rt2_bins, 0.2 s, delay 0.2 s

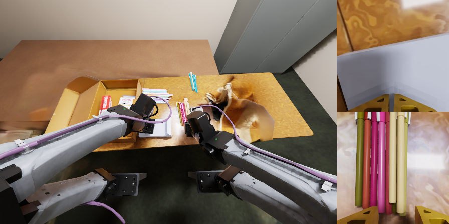R 252 -125 39, 62 7 -78, 6 -100 -4, 27. L 244 98 42, 26 -7 -96, -18 -98 2, 0. Camera 53 2 565, 46 -2 -89, -3 -100 1

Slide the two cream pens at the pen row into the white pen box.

0 130 128 126 127 131 127 182 128 128 128 128 128 128 255
